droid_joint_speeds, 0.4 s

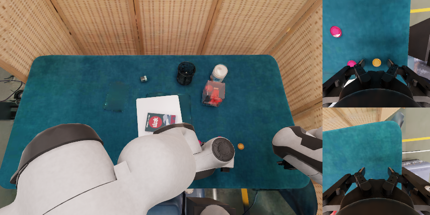R joints -12 -6 -32 -159 -7 154 13, 281 -507 106, 0 0 -100, -100 9 0, 74. L joints -49 26 -11 -134 12 159 -20, 244 -198 15, -1 0 -100, -100 9 1, 74. Camera 159 -22 860, 37 1 -93, 4 -100 0

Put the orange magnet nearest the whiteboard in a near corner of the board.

[-0.01, 0.00, 0.02, 0.00, 0.01, 0.00, 0.00, 0.13, 0.00, 0.00, 0.00, 0.00, 0.00, 0.00, 0.00, 0.12]
